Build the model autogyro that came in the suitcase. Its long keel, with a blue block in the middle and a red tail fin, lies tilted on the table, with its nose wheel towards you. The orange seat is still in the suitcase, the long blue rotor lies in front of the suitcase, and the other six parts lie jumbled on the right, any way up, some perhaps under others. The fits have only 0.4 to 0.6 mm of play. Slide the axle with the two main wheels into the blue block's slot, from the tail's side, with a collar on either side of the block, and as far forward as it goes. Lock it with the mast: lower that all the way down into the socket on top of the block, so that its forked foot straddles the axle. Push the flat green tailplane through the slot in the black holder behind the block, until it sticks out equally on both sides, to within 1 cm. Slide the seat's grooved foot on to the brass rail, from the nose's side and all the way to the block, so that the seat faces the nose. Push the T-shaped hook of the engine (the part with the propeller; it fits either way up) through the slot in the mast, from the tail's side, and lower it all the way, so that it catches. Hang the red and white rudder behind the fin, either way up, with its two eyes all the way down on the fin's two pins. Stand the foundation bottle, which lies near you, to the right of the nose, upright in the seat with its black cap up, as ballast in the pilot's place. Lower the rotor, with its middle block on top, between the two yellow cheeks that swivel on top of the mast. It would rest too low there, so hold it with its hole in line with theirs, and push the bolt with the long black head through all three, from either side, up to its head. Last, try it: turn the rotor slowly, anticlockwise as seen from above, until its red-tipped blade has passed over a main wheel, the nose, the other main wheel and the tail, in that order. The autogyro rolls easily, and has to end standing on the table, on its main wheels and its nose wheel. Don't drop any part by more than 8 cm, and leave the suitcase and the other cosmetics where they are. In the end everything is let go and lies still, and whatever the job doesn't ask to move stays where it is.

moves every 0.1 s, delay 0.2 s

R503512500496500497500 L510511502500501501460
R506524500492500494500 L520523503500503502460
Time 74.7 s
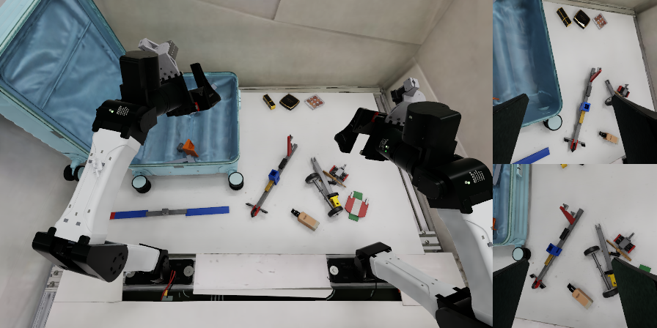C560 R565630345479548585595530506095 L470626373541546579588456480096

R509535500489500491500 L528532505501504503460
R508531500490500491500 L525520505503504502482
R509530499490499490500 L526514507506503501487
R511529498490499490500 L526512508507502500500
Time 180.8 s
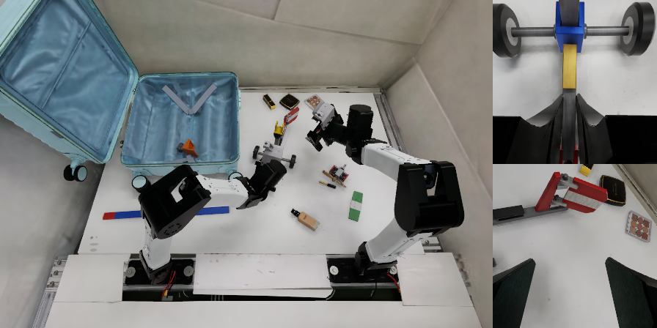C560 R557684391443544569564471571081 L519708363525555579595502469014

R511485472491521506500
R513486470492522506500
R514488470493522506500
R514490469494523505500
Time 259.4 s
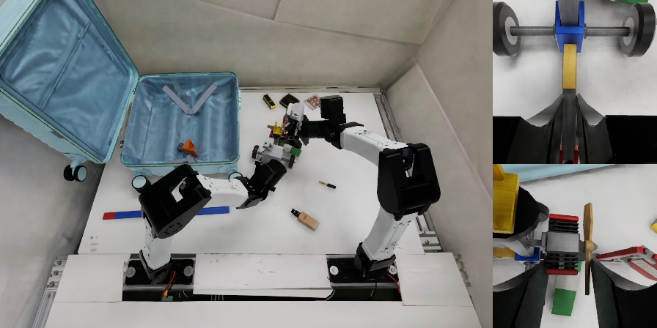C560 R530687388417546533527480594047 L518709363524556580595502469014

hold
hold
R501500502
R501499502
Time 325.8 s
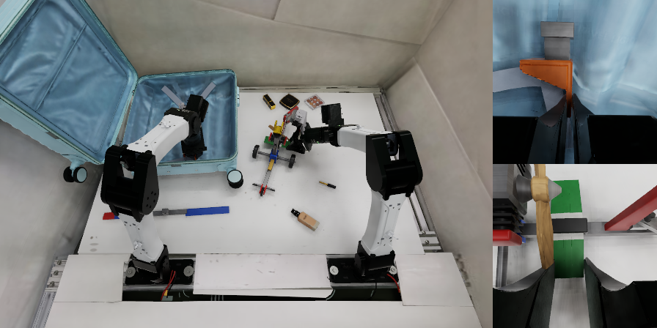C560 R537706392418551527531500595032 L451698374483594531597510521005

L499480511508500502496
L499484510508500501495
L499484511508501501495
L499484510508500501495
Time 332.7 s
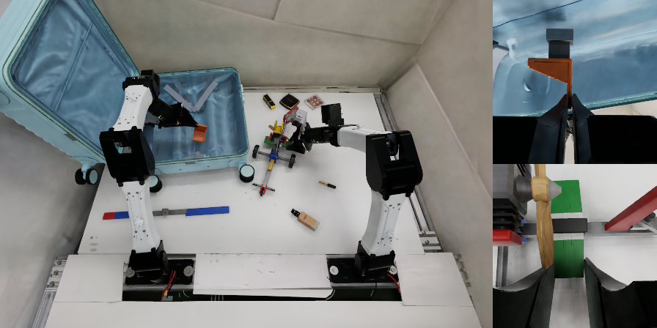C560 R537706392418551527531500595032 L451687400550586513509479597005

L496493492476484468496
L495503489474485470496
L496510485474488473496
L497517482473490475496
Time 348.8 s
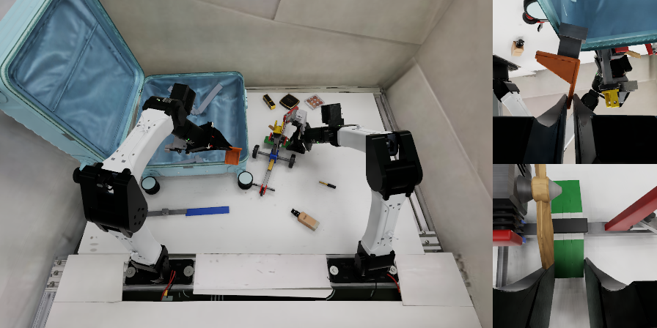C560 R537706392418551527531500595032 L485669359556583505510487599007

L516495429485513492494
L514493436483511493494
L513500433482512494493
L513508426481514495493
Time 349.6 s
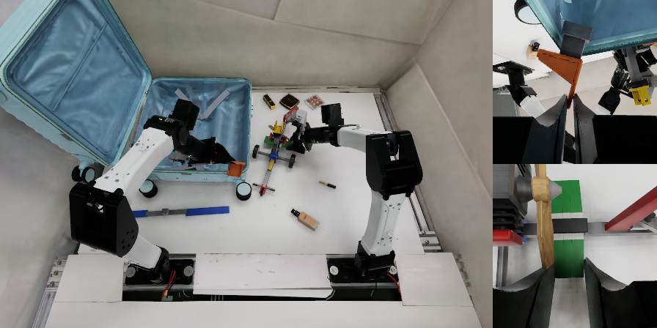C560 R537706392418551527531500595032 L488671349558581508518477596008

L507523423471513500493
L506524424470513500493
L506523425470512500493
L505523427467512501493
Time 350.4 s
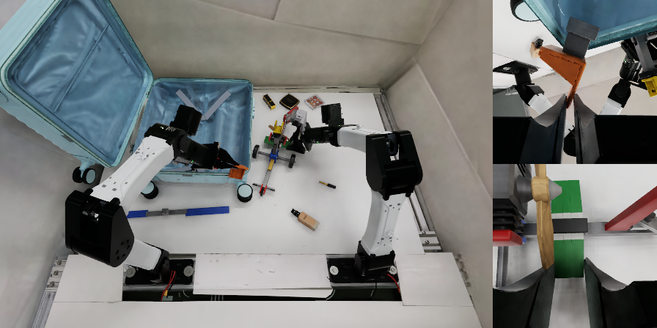C560 R537706392418551527531500595032 L490671346561578510522471593009

L501523430466510503492
L501523430466510503492
L501523431466509503492
L501523431466509503492
L501523431466509503492
L501523431466509503492
L500500500500500500492
hold
L500502497
L501502495
L501503494
L500503494497501500493
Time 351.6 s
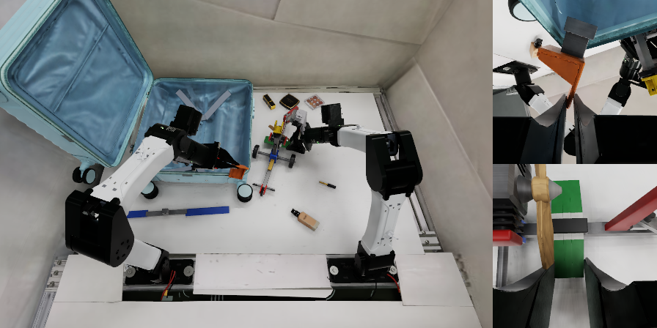C560 R537706392418551527531500595032 L490671347562578511522470593008

L500503493497501500493
L500503493497501500493
L500503492496501501493
L500503492496501501493
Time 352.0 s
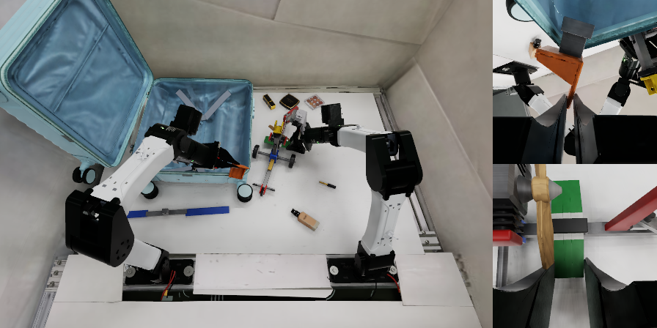C560 R537706392418551527531500595032 L490671347562578511522469593008

L498501496496501501493
L495499501496500501493
L494496504496500501493
L492494504496501501494
L492489499496501501495
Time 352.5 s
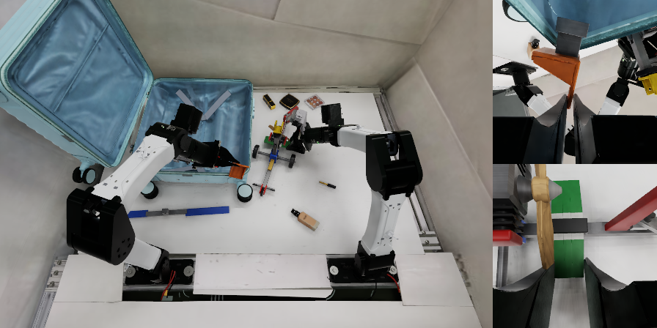C560 R537706392418551527531500595032 L491671349562578512521469593006

L491483495496502500500
L491476494497501500500
L491470495
L493462493
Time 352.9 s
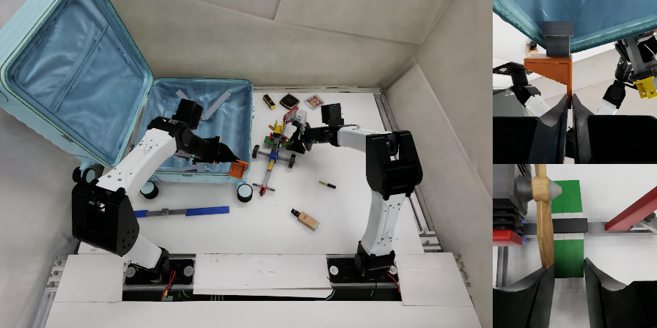C560 R537706392418551527531500595032 L489671351560579509522473594005

L496455492501502496496
L499448491502503494496
L501445490503503493496
L502453491503503492496
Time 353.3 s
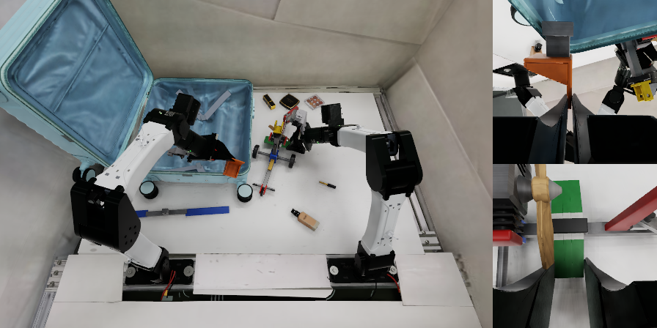C560 R537706392418551527531500595032 L487668351556583507522477595005

L503462492503502492496
L503470494503502492496
L504470496504502491496
L505470498505502491496
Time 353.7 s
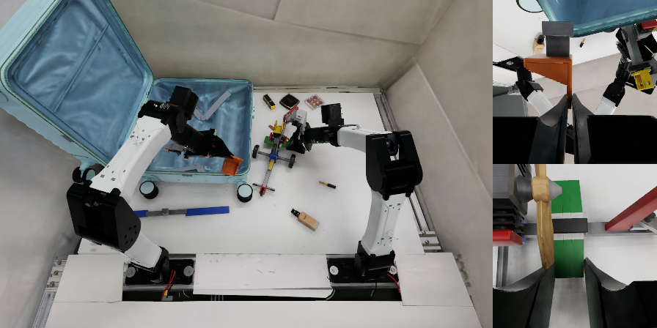C560 R537706392418551527531500595032 L486662349555584505523479595005

L505469499506502491496
L505471499505502491496
L506476497504502491496
L505482494502502493496
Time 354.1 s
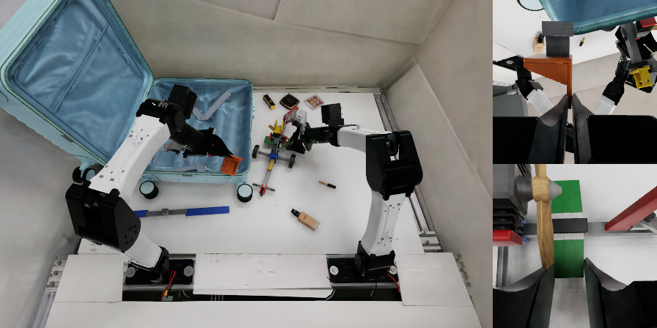C560 R537706392418551527531500595032 L486659350556583507523477595005

L505487494501502495496
L503492495501501497496
L502497498
hold
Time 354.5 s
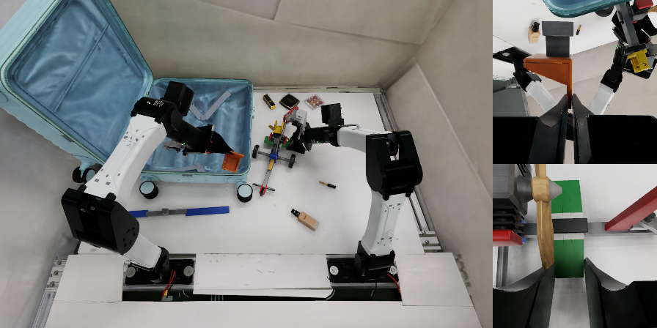C560 R537706392418551527531500595032 L487655349560579507523474594005

L501502501
L500503501
L500503501
L500503502
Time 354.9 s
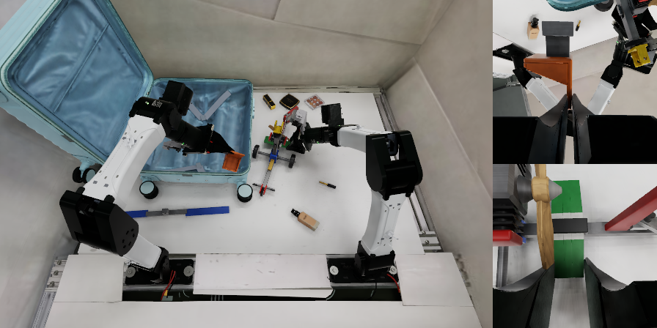C560 R537706392418551527531500595032 L487654348561579508523473594005

L500503502
L499503502
L499503502
L499503502
L500503501
L504499490506506500496
L508495479512511499496
L509491469517516499496
L511486462521519498496
L509486463524520498496
L508490466524520498496
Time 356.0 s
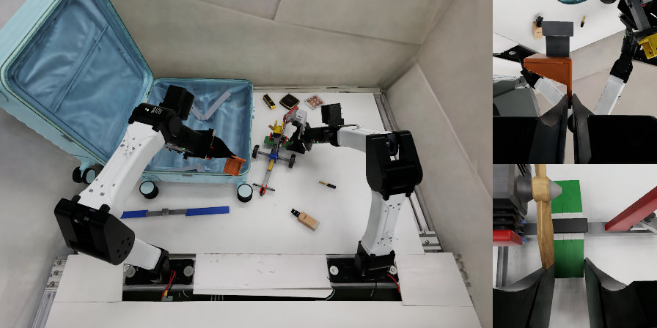C560 R537706392418551527531500595032 L489653343563577509530465589005

L507494469523520499496
L507496471524519499496
L506499475524519499496
L505501478524520500496
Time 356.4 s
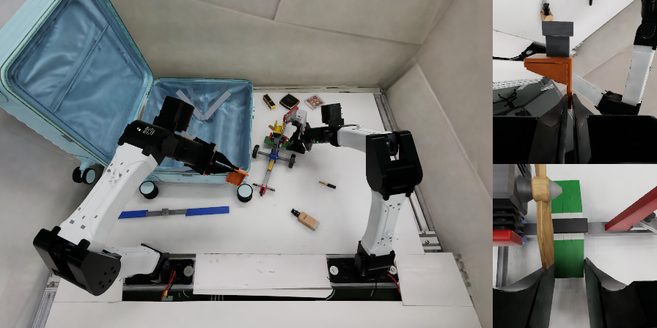C560 R537706392418551527531500595032 L491649331567573513543447573005

L505504485525520500496
L507507491525520501496
L507511494525521502496
L508510496525521502496
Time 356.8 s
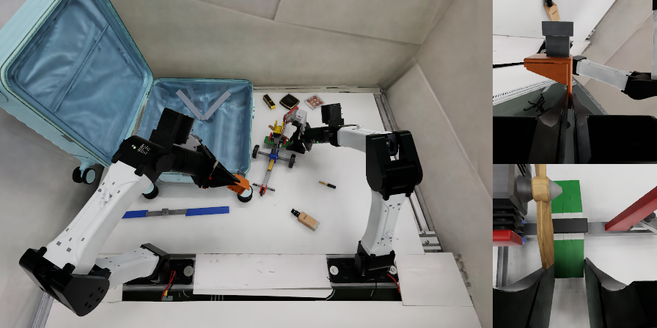C560 R537706392418551527531500595032 L493649323571569514555433550005

L507510498526521502496
L507511498526521502496
L507510498527521502496
L507510499527521501496
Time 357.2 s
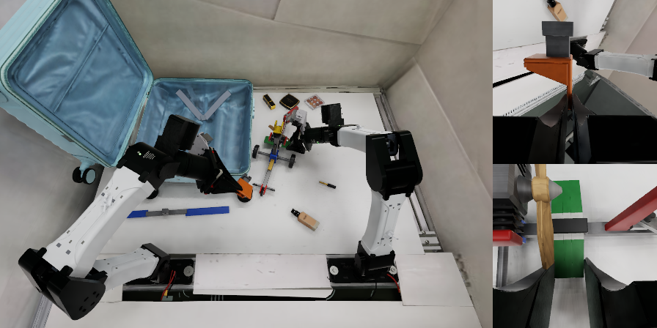C560 R537706392418551527531500595032 L494652320572568513563428528005

L507510500528521501496
L507510501528520501496
L508509501528520501496
L508509501528520500496
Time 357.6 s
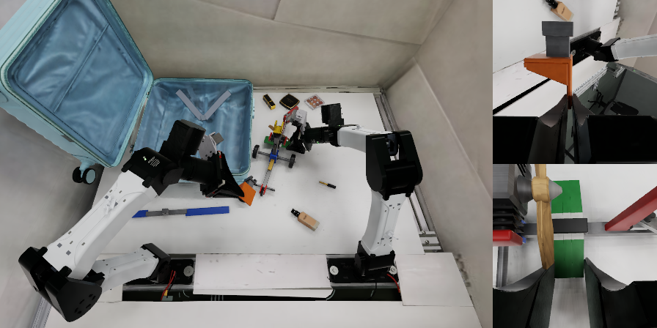C560 R537706392418551527531500595032 L496656318574566512567426497005

L507509502528520500496
L507509502528520500496
L508508503529520499496
L509507503529520499496
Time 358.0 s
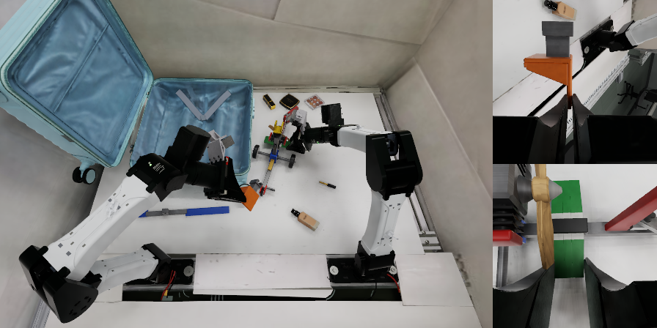C560 R537706392418551527531500595032 L498659316576564511564429470005

L509507503529520499496
L509506504529519499496
L507504505523514498496
L507504505522513498496
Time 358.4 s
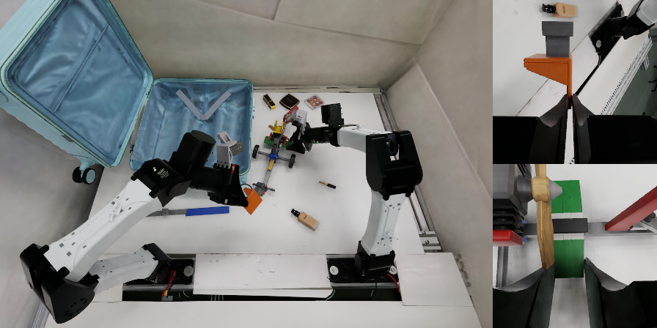C560 R537706392418551527531500595032 L500661315578562509555438444005

L507503505523514498496
L508502505520512498496
L508503504522513498496
L509503505523514498496
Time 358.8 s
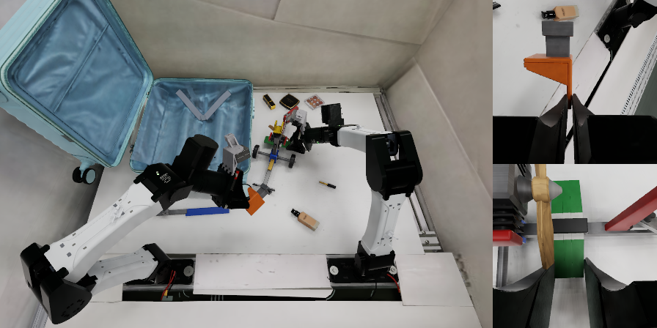C560 R537706392418551527531500595032 L500663314579560509548446431005

L508502504520512498496
L506500506516508498496
L505498507511504498496
L504498506508502498496
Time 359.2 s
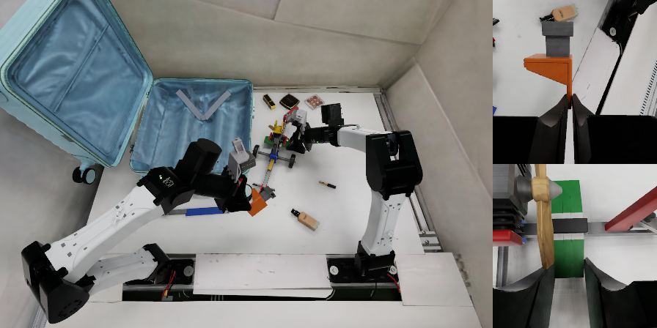C560 R537706392418551527531500595032 L502664314581558507538458418005

L504498506507501498496
L504498505506501499496
L503498504505500499496
L502499503503500499496
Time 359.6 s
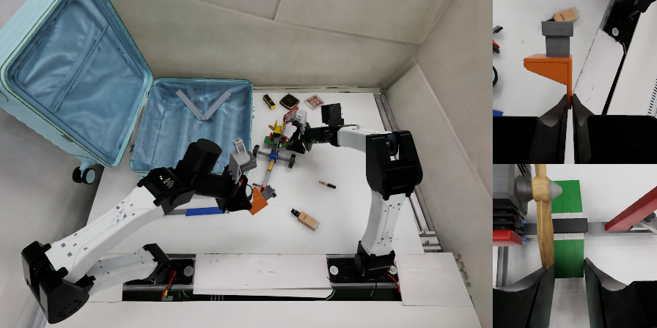C560 R537706392418551527531500595032 L502664315581557509536461415005

L501499503
hold
hold
hold
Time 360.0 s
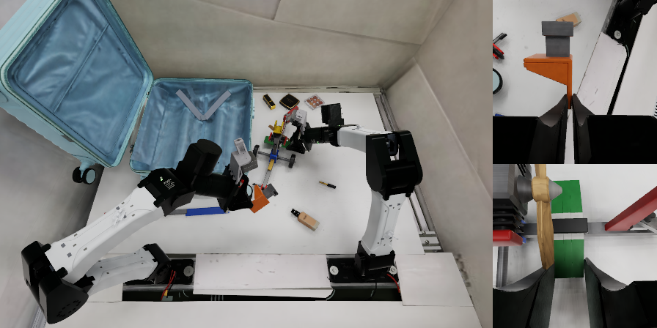C560 R537706392418551527531500595032 L503664315582556510535464414005

L501504499506505500496
L504506499512510500496
L506510499517514501496
L508510499520517501496
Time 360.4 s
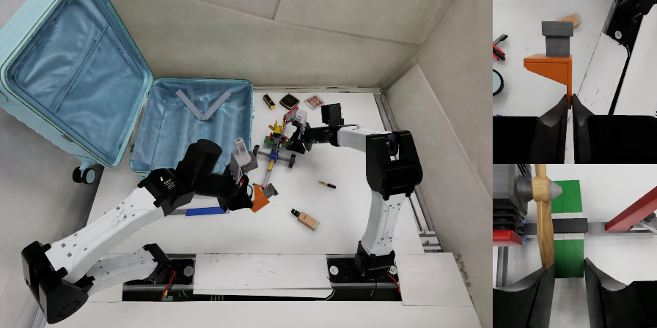C560 R537706392418551527531500595032 L503665316582556510533467412005

L510511501522518501496
L510514503522519502496
L511517504522519502496
L511519504522520503496
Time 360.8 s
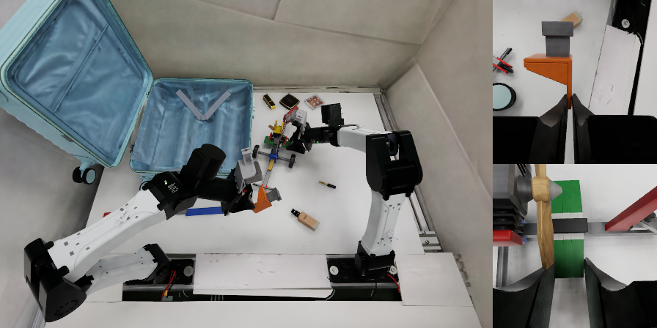C560 R537706392418551527531500595032 L505667315583555507518485403005

L511519503522520503496
L512517502522520502496
L512516502522520502496
L512516502522520501496
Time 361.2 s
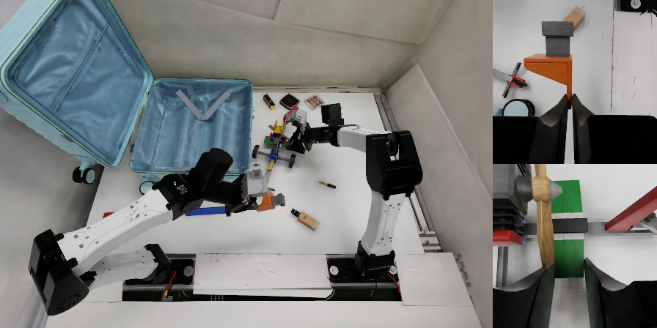C560 R537706392418551527531500595032 L508672316583556504500506400005

L512516501522521501496
L512517500522521501496
L513516499521521501496
L513516498521521501496
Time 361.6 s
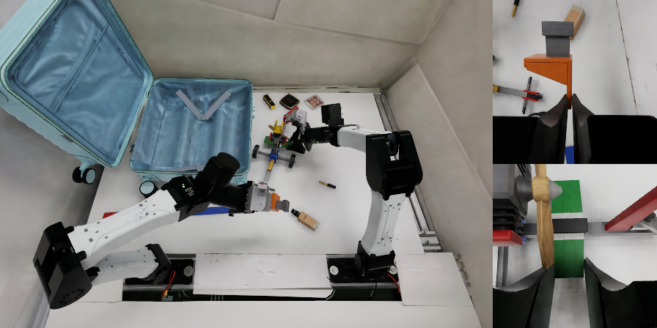C560 R537706392418551527531500595032 L511675316582557501484524404005

L513516497521521500496
L513516496521521500496
L513516495520521500496
L513515495520521500496
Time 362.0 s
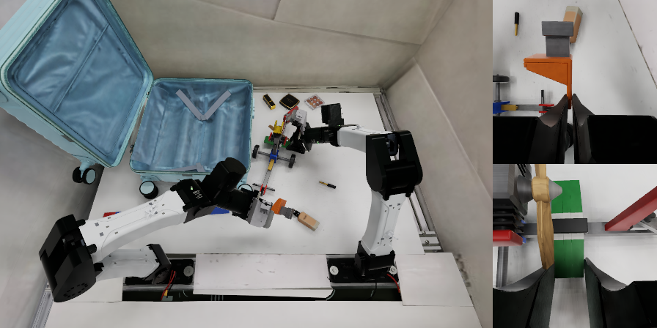C560 R537706392418551527531500595032 L514680316582558496464545418005

L513515495520521499496
L512515493520522499496
L511516492519521499496
L511516491517520499496
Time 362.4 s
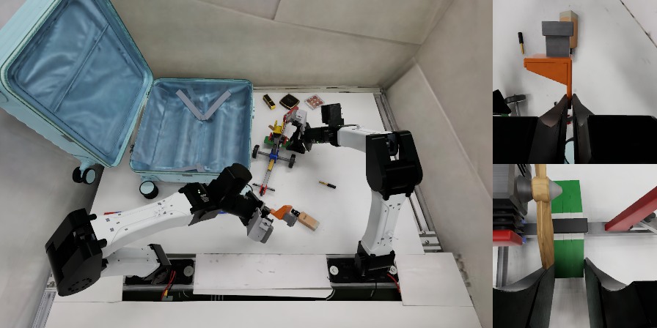C560 R537706392418551527531500595032 L518683315581558493451561437005

L509519491513517499496
L508522492510514500496
L506525493506510500496
L504526494503507500496
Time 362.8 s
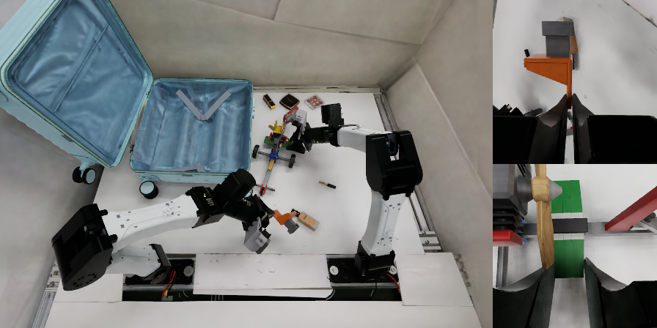C560 R537706392418551527531500595032 L520688314580559490443570457005

L503526494501504500496
L503523495499503500496
L503519496
L503513497
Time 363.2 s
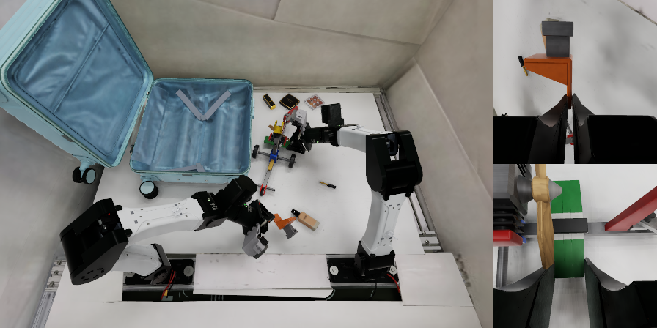C560 R537706392418551527531500595032 L520695313579560488441571462005

L502511496
L501512495
L500514495497501501496
L499517494497501501496
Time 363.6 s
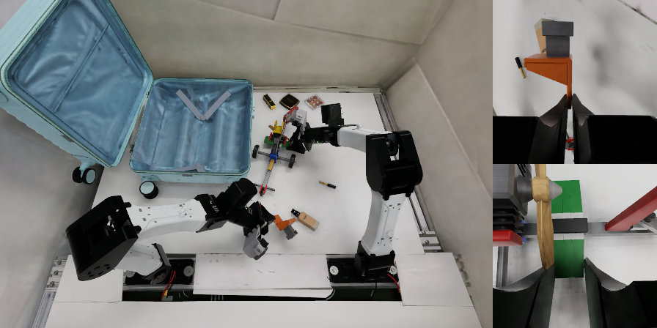C560 R537706392418551527531500595032 L521697313580559489441572464005

L499517494497501501496
L500514495497501501496
L501510495497501502496
L501507495497501501496
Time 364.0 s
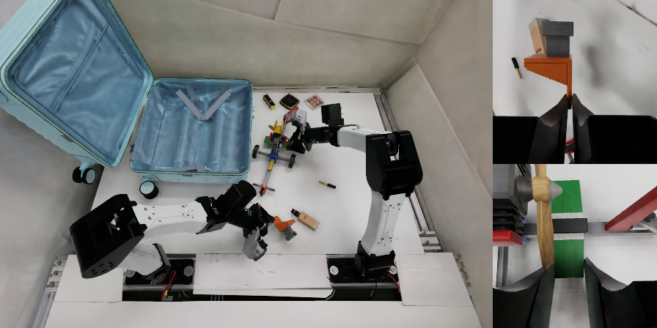C560 R537706392418551527531500595032 L521700313580559489442573464005

L500506495497501502496
L500506495497501502496
L499507495496501502496
L499507495496501502496
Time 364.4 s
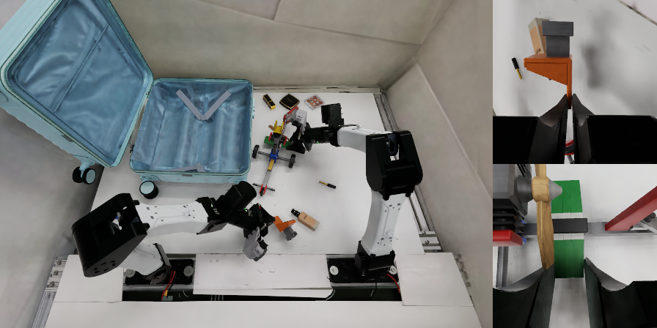C560 R537706392418551527531500595032 L521700313581558489442573464005

L499505496497501502496
L499502496497501501496
L500500496
L500500496
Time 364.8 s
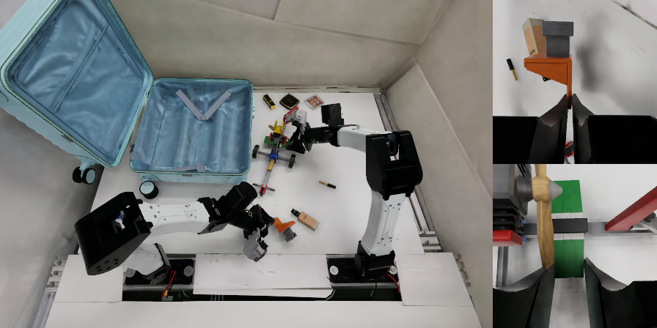C560 R537706392418551527531500595032 L521702313580560488441572463005

L500500497
L500500498
hold
hold
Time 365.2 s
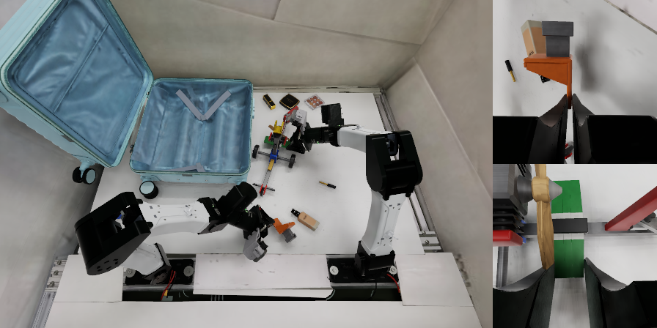C560 R537706392418551527531500595032 L521702312579560487440571462005

L501498501
L501498501
L501498502
L502498502
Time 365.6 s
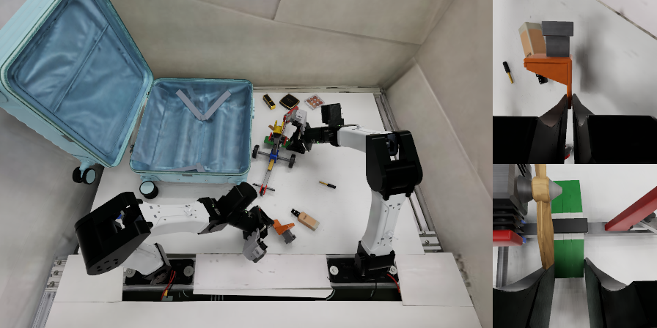C560 R537706392418551527531500595032 L521703311579560486440570462005

L501501501503499496496
L500504501505499494496
L500505501506499493496
L498509500506499493496
L499509501507498492496
L499506502507498492496
L500505503506498494496
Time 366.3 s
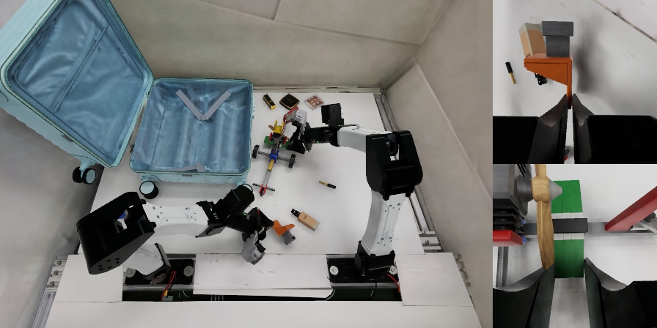C560 R537706392418551527531500595032 L520705311582556487444575464005

L501503505506497495496
L501501505505497496496
L498503504504497497496
L497502504504497499496
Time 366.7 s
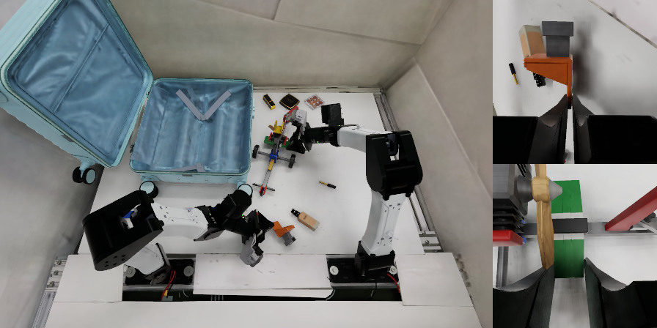C560 R537706392418551527531500595032 L521706310584552488447578467005

L497502504503497499496
L496503504503497500496
L496503504503497500496
L496503503503497500496
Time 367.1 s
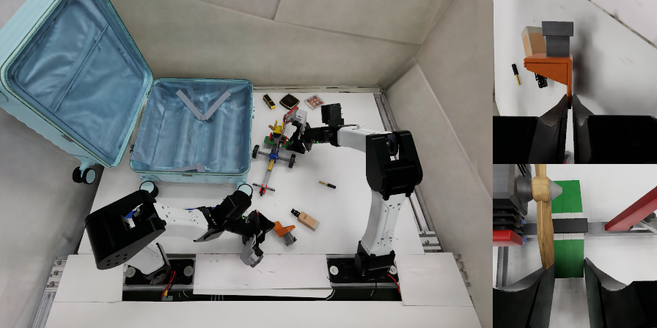C560 R537706392418551527531500595032 L521706310585552489448579467005

L497502503502498500496
L499500502
L500499502
hold
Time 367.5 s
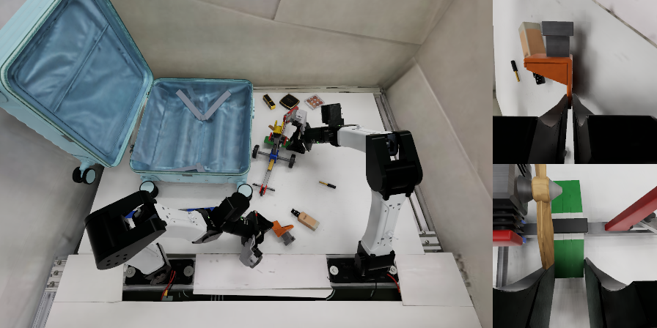C560 R537706392418551527531500595032 L520707311585552492448579468005

hold
L500500501500500500514
L500500503500499500514
L500500503500499500513
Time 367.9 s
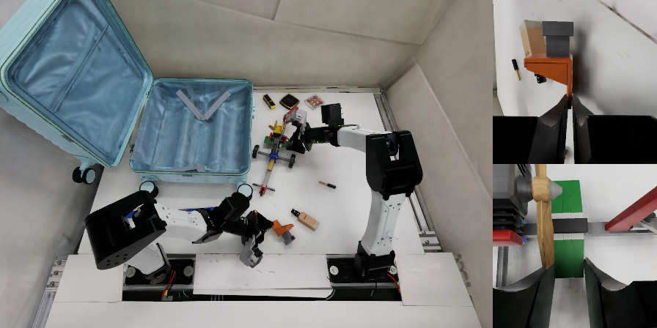C560 R537706392418551527531500595032 L520707311585552492449580468005

L499501502
L499501502
L499502502
L498502501
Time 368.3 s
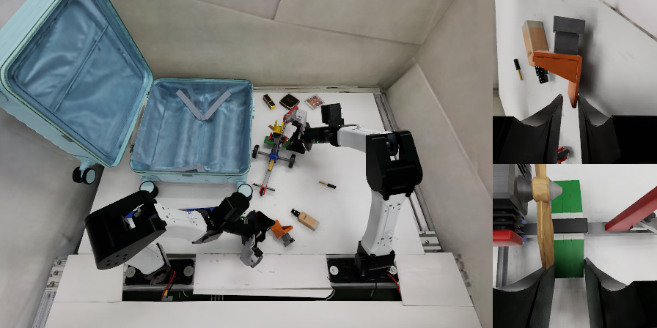C560 R537706392418551527531500595032 L521706311586551493449580468018

L498502502
L494501502
L489501502
L485500501
L482499501
L482491499
L481486497500504500500
L481480494499505500500
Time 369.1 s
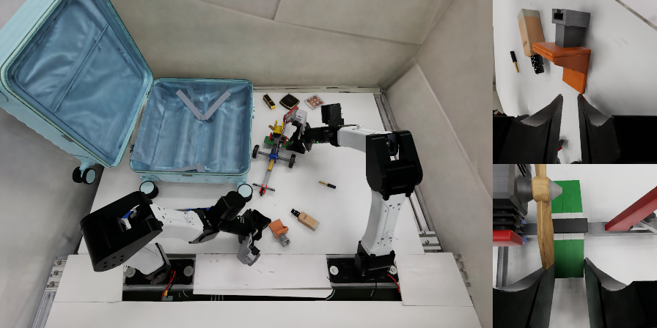C560 R537706392418551527531500595032 L517706314586551496450580467018

L480477492498505501500
L483473489497505502500
L485468488496506503500
L492475489496506503500
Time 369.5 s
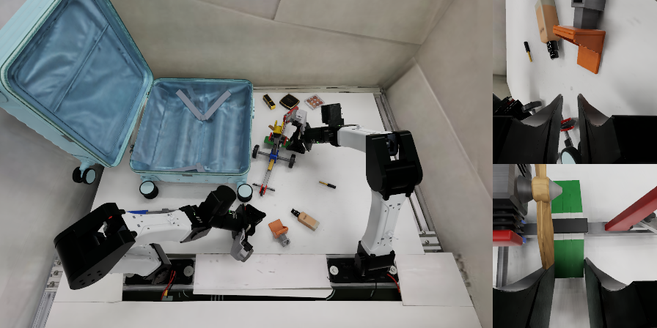C560 R537706392418551527531500595032 L512699315587549498453582468018

L496484491496505503500
L497498490496505503500
L497503491496504503500
L499499493498504501500
